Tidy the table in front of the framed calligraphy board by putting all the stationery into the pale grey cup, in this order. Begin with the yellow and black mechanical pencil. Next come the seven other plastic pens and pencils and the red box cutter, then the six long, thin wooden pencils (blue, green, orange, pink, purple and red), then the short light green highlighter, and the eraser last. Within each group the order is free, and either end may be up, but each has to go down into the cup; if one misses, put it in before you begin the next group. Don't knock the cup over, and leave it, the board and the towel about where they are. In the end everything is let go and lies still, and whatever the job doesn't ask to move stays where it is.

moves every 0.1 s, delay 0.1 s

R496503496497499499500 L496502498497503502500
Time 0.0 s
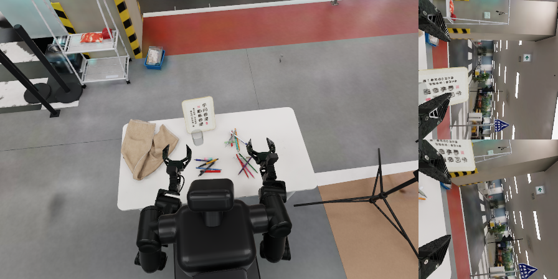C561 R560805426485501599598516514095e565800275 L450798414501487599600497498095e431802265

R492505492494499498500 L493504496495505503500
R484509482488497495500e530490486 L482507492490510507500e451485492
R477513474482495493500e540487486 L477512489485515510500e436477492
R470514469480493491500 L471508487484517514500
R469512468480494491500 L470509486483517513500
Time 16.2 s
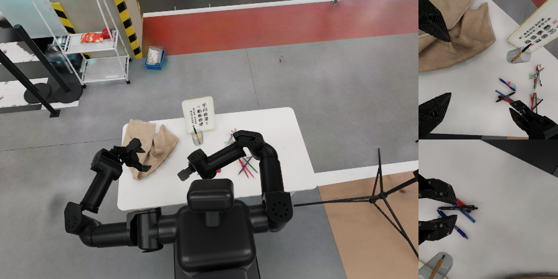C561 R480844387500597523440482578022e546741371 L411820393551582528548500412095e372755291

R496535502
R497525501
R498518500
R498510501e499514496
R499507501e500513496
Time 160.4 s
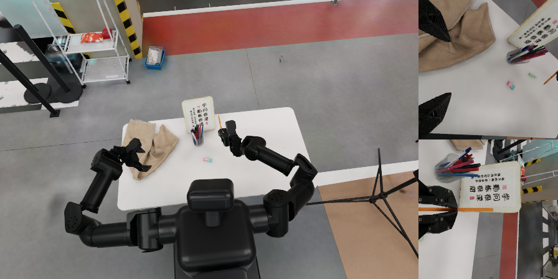C561 R507817442469555578594505533006e597769345 L411820393551582528548500412095e372755291

R451479488520493508495
R450480490520494508495
R450488494519494507495
R449492499519494507495e461531492
R459502506517496507495e458529492
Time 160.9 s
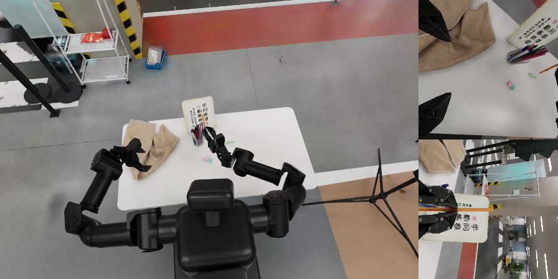C561 R480805439453513588588501547006e586781341 L411820393551582528548500412095e372755291

R468511512513497507495
R483514513509498503495
R492511510505500501495
R498505506
R499501502
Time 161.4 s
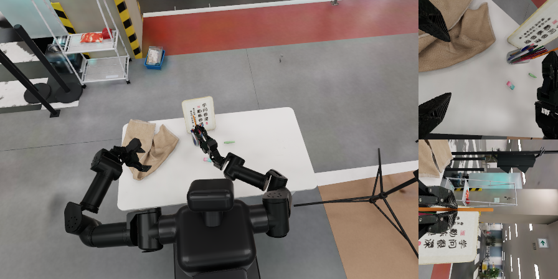C561 R472809443450497587587499550006e572789340 L411820393551582528548500412095e372755291

R500498501
R500498501
R500498501
R501498501
R501498501
hold
R501502500501500501506
R502506499
R502518497
R502524496
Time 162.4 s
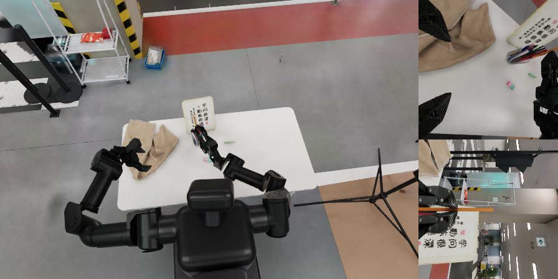C561 R472811443451495587587500549006e570790339 L411820393551582528548500412095e372755291

R502529495
R503530495
R501530496
R500530498498500499500
R499526499
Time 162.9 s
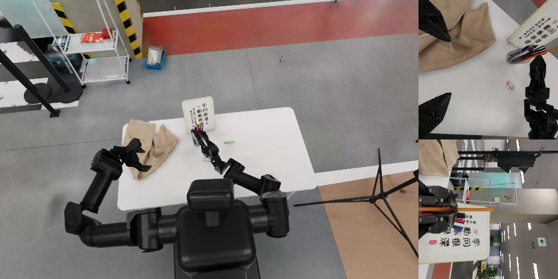C561 R473823442450495587587500550006e565792337 L411820393551582528548500412095e372755291

R499522499498500499500
R499515500
R499508501498500499500
R500504501
hold
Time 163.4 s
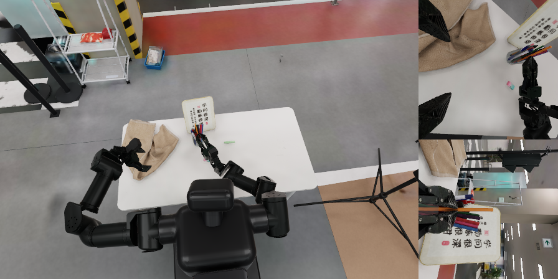C561 R473830441450499587587499550006e560794336 L411820393551582528548500412095e372755291

hold
hold
R500500500499500500526
R500500500499500500526
R503496496500500500521
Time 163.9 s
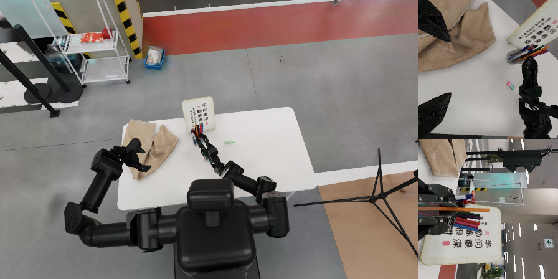C561 R473830441450499587587500550017e562793336 L411820393551582528548500412095e372755291

R506493492500500500509
R510486481
R514480473499499499500
R516483477496495489500
R518489484492491480500
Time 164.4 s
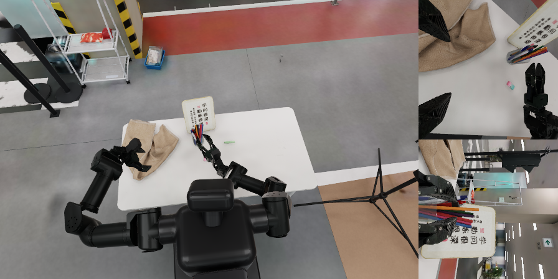C561 R477825434449503586586498551031e574791335 L411820393551582528548500412095e372755291

R522487494492490478500
R522488497492490478500
R523492500492490477500
R523492502492490477500
R523494504492490478500
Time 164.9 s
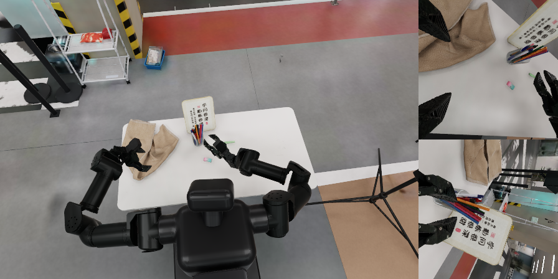C561 R488824431444540573571476567031e595773343 L411820393551582528548500412095e372755291

R522494504492490478500
R523497505492490477500
R522496506492490478500
R521499507492491478500e484475524
R522501508492491477500e479475525
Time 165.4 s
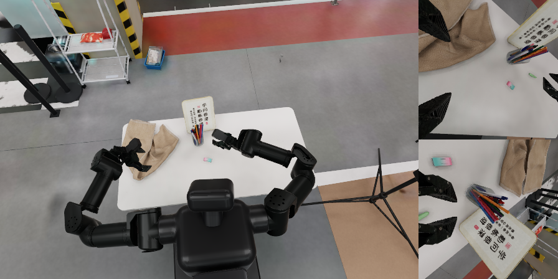C561 R502825433458574552542465584031e594755356 L411820393551582528548500412095e372755291

R519503506492490477500
R520504507492490477500
R520508507491491477500
R521510508492491476500
R518513507492490476500
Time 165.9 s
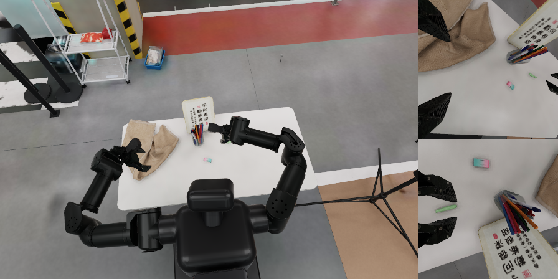C561 R511829435482592534515469594031e581743366 L411820393551582528548500412095e372755291

R516516506492490476500
R511516506493492479500
R507515504494493482500
R504510503496495488500
R502507502498497492500
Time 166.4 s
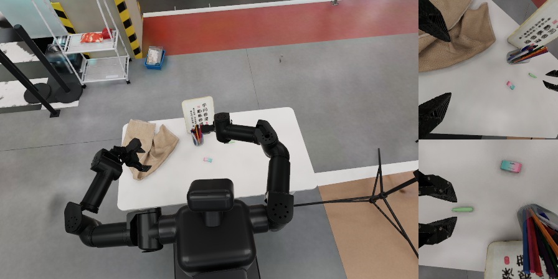C561 R516836436511597520491481598031e560736372 L411820393551582528548500412095e372755291

R502503502500499496500
Re499505499
hold
R500502496
R501502497
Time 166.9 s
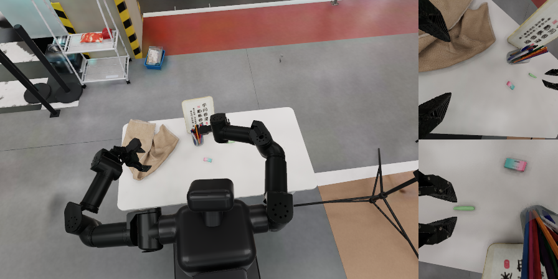C561 R517837437516597520489482598031e555737372 L411820393551582528548500412095e372755291

R501501498
hold
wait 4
R500506501500500500492
R500512502500500500492
R499526504500500500494
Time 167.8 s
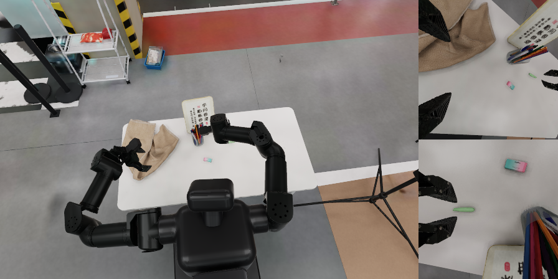C561 R517840437516597519489483598026e554740372 L411820393551582528548500412095e372755291

R499536506
R499539505
R499535505
R499525504e488524492
R500518502e493519493
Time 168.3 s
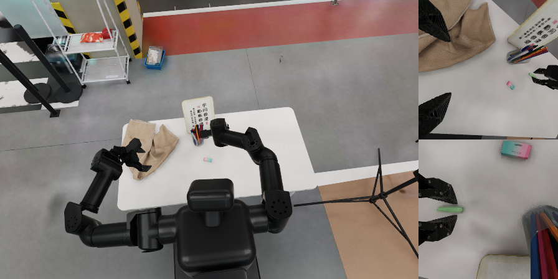C561 R517854440516597520488482598025e548749370 L411820393551582528548500412095e372755291

R498512499
R498507500
R499502501
hold
R500502499
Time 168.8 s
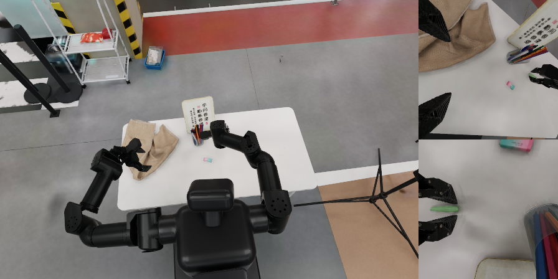C561 R517858441516597519489482598025e545754368 L411820393551582528548500412095e372755291

R499502499
R499502499
R500502498
R500502498
R499502498
R499502498
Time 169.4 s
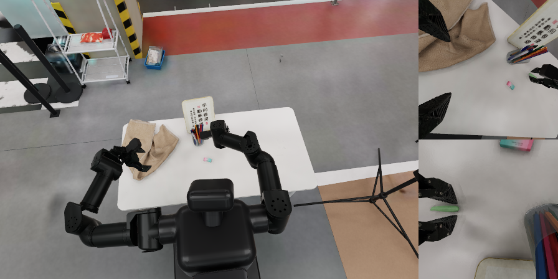C561 R517858441516597520489482598025e545754368 L411820393551582528548500412095e372755291

R500502498
R500501498499500501475
R499501498499500501475
R500501499500500500483
R500501499500500500490
R500501499500500500490
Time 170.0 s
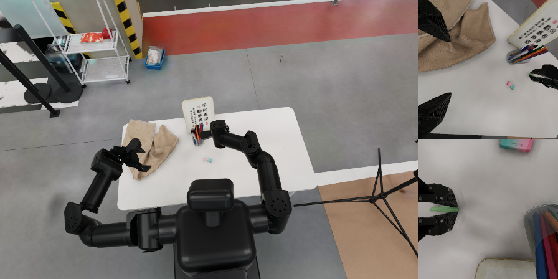C561 R517858441516597519489482598011e546753368 L411820393551582528548500412095e372755291

R500501499500500500490
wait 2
R500495499
R500490499
R499475500500501503490
R499463500501502506490
R494457501504504514490
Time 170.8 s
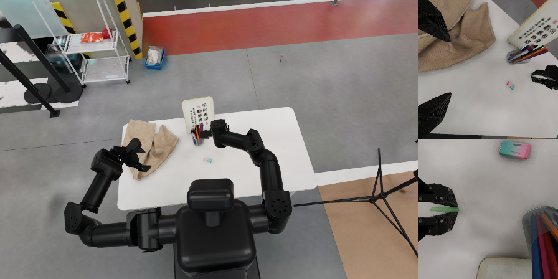C561 R516853439514597519490483598011e551751369 L411820393551582528548500412095e372755291

R488459500505506522490
R483463497505507525490e560503491
R480465495505508525490e552512486
R474471490504507526490
R473471491505507525490
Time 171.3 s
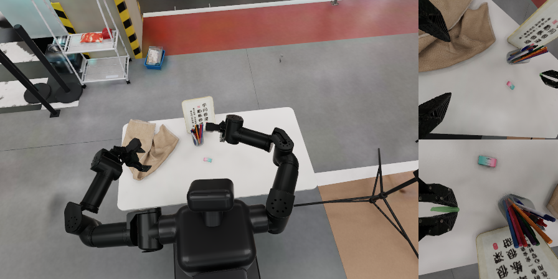C561 R506834437475593528512474596011e577750366 L411820393551582528548500412095e372755291

R472474491505507525490
R469476490505507525490
R471479492504508524490
R468480491504507525490
R468482494505507525490
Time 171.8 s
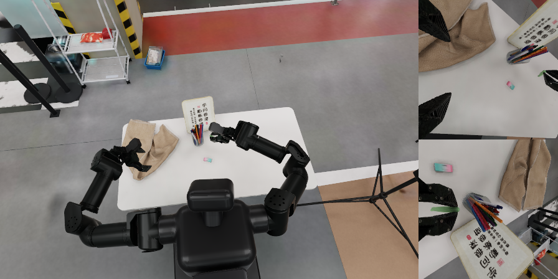C561 R492823433446574540533475591011e589761356 L411820393551582528548500412095e372755291

R468485494504507524490
R466489498504507524490
R464491503504507524490e485538476
R472500508503506520490e480535480
R479505512502506518490
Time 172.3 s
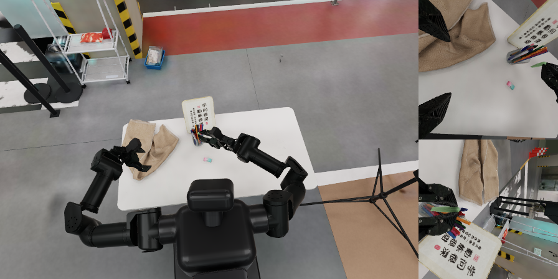C561 R474815433426541553552486584011e589776346 L411820393551582528548500412095e372755291

R489506513502504512490
R495506509501503507490
R498501506500501503490
R500499503
R501497503
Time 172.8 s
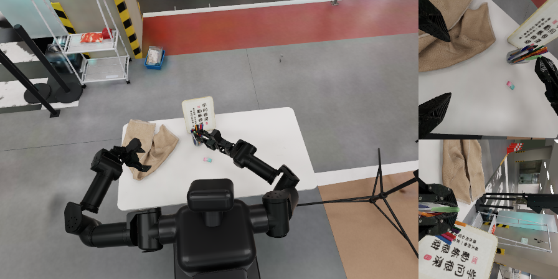C561 R469818437423528557558493581011e582784342 L411820393551582528548500412095e372755291

R501497503
R501498502
R500497502
R500498501
hold
hold
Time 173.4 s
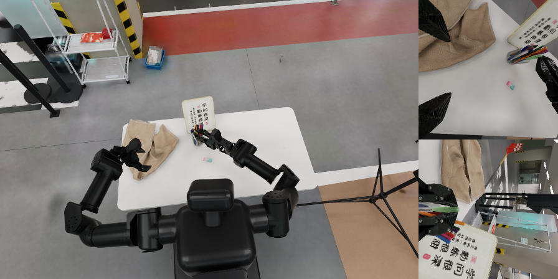C561 R469817437423528558558493581011e582784342 L411820393551582528548500412095e372755291

hold
R501502500500500499506
R501505500499501498500
R501507500
R499506500
R500508500
R500508499
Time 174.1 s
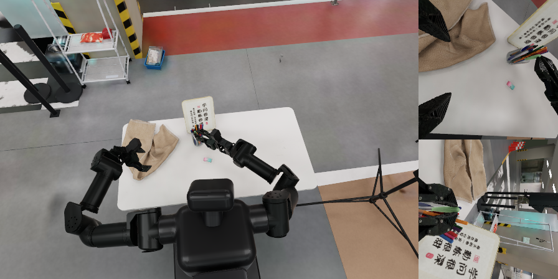C561 R470820438424530558559493581011e581784342 L411820393551582528548500412095e372755291

R500509498
R499508497
R499510497
R499508497
R500508497
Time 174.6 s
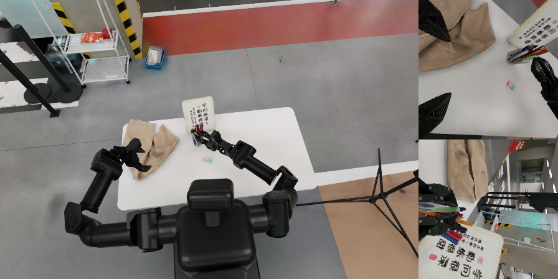C561 R470823437424530558559493581011e581785341 L411820393551582528548500412095e372755291

R500508498
R500510497
R499508497
R499508498
R499508498
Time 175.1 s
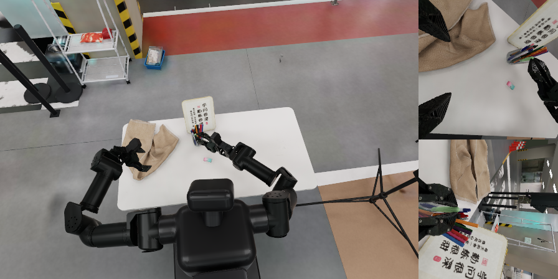C561 R470826436424530558559493581011e580786340 L411820393551582528548500412095e372755291

R500510498
R500509498
R500508498
R499508499
R499510499
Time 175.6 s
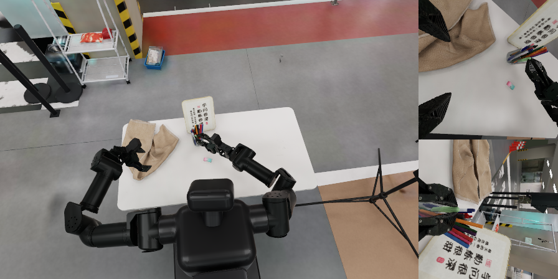C561 R470829436424530558559493580011e579787340 L411820393551582528548500412095e372755291

R499509498
R500508498
R499507499
R500506499
R499503498
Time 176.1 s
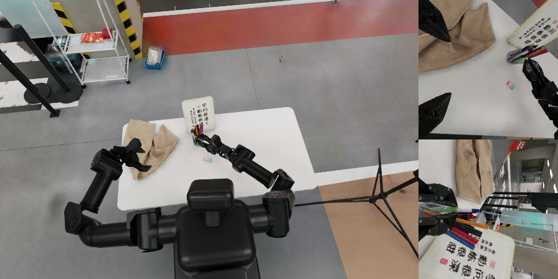C561 R470832436424530558559493580011e577787339 L411820393551582528548500412095e372755291

R500502499
hold
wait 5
R500500499500500499528
R500500499500500500528
R504495497500500500522
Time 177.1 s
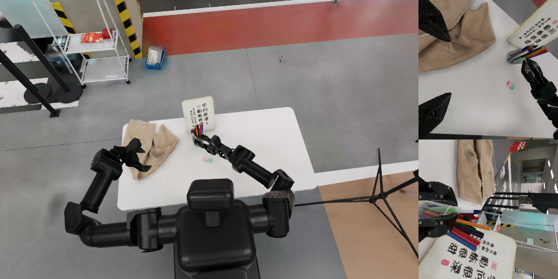C561 R470833436424530558559493581023e578787339 L411820393551582528548500412095e372755291

R508492495500500500509
R518483489
R525477483499500499500
R536481474497494493500
R541486467496488488500
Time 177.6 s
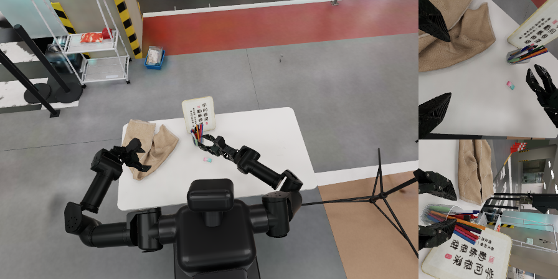C561 R479827427423535554555493583038e590782336 L411820393551582528548500412095e372755291

R546496466496487486500
R545502465496487486500
R543514463495486485500
R541520465496486485500
R528527475496489487500e510491496
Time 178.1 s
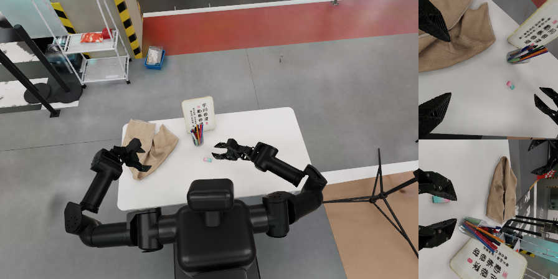C561 R498830410424556532533490594038e607769334 L411820393551582528548500412095e372755291

R516531483496491489500e498502501
R503523492497494494500
R500516498498496496500
R499507501
R499502501
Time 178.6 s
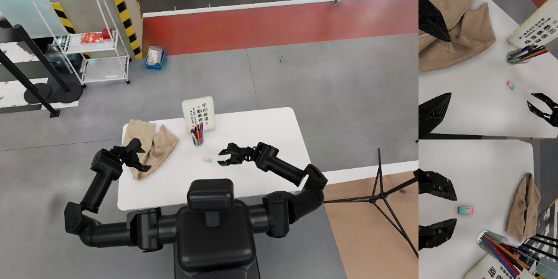C561 R504841404429567520519491598038e608769335 L411820393551582528548500412095e372755291

hold
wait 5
R497504501500500500494
R493509503500500500494
R485520505500501500495
R479528507
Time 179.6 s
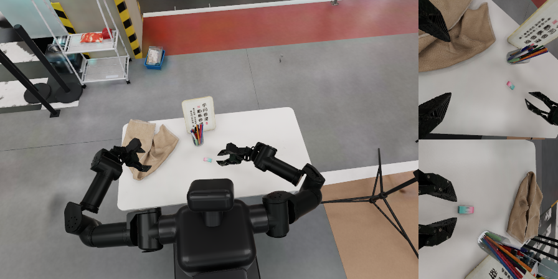C561 R502844405429568520519491598034e605770336 L411820393551582528548500412095e372755291

R477530505
R480528505
R485520504
R490514503
R494508503
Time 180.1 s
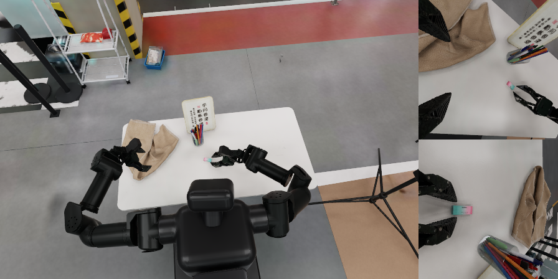C561 R493857408429568520519491598033e595778339 L411820393551582528548500412095e372755291

R496505502
R498502501
hold
hold
hold
R501500500500500500467
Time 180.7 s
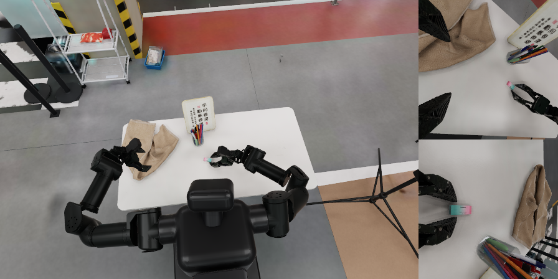C561 R491858408429568520519491598033e593779339 L411820393551582528548500412095e372755291

R501500500500500500467
R501501500500500500476
R501501500500500500481
R501501500500500500481
R501501500500500500481
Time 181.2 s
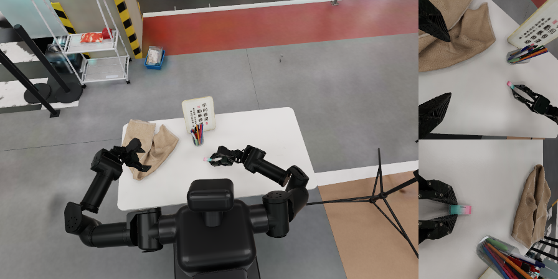C561 R491858409429567520519491598020e593779339 L411820393551582528548500412095e372755291

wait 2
R502495499
R503489499
R503476499502497499490
R501464499505495498490
R499464502511488493490
R496470503516482490490
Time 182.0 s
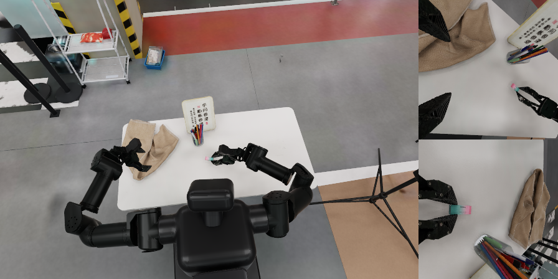C561 R494850408431570520514486598020e597775340 L411820393551582528548500412095e372755291

R493473504517481489490
R492475504516481488490
R491475505516480488490
R490475506517480488490
R489476507517480489490
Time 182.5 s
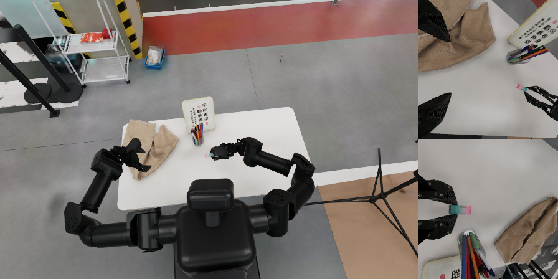C561 R494840411442579520475460588020e597766348 L411820393551582528548500412095e372755291

R487477507516480489490
R488479509516480488490
R487479509516480488490
R488481511516481488490e487489514
R488482512517481488490e487489514
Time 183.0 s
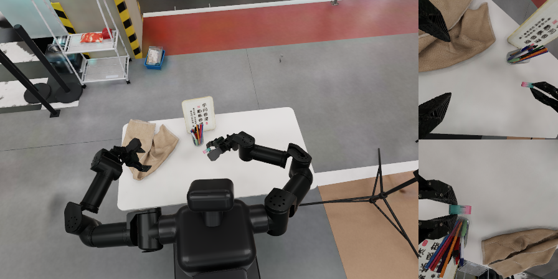C561 R490831416453584526438448559020e593758356 L411820393551582528548500412095e372755291

R486484512516481488490
R487485512516481487490
R487485514516480487490
R487486514516480488490
R487488517516481488490
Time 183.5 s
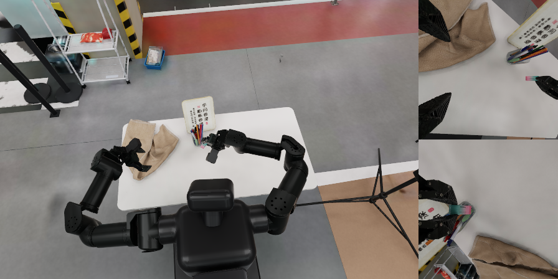C561 R485824422462585537413454518020e586751363 L411820393551582528548500412095e372755291

R486490516516481487490
R485492517517481487490
R485493517516480488490
R486497516516481487490
R487498517516481487490e480492507
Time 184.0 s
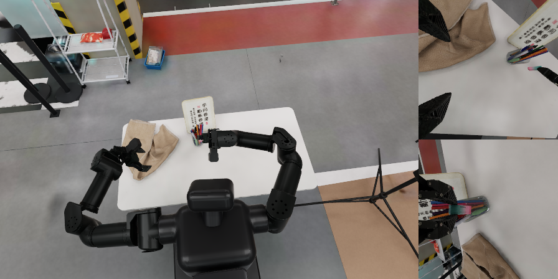C561 R480821432467580550406477475020e577744368 L411820393551582528548500412095e372755291

R487502512513483489490
R490502511511487491490
R492501506508491494490
R494501503504494497490
R496500500502496498490
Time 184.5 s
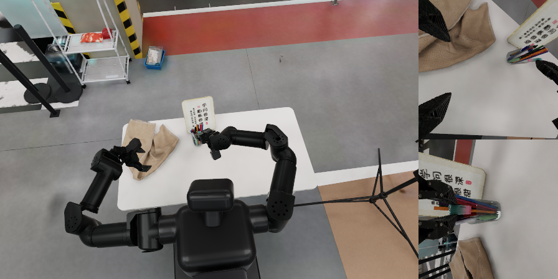C561 R475823438467574558413499451020e570741370 L411820393551582528548500412095e372755291

R498499499
R497498498
R497498498
R497498498
R497499498
R498499498
R499499498
